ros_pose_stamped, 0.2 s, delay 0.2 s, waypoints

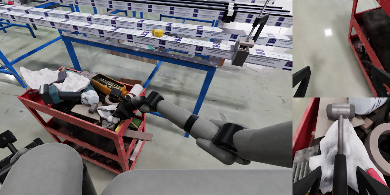R 522 209 -147, 18 75 -64, 97 -23 0, 51. L 309 530 -147, 51 57 -64, 74 -67 0, 89. Base. Camera 62 64 407, 71 0 -70, 0 -100 0
right_pose: {position: {x: 0.5222, y: 0.2090, z: -0.1470}, orientation: {x: -0.709, y: -0.561, z: -0.335, w: 0.265}}
right_gripper: {position: 0.0505}
left_pose: {position: {x: 0.3091, y: 0.5296, z: -0.1470}, orientation: {x: -0.829, y: -0.367, z: -0.385, w: 0.172}}
left_gripper: {position: 0.0890}
base: {forward: 0.0000, left: 0.0000, turn_left: 0.000}

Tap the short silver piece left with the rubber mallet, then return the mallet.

right_pose: {position: {x: 0.5204, y: 0.2000, z: -0.1075}, orientation: {x: -0.710, y: -0.564, z: -0.332, w: 0.259}}
right_gripper: {position: 0.0515}
left_pose: {position: {x: 0.3094, y: 0.5294, z: -0.1467}, orientation: {x: -0.829, y: -0.366, z: -0.385, w: 0.173}}
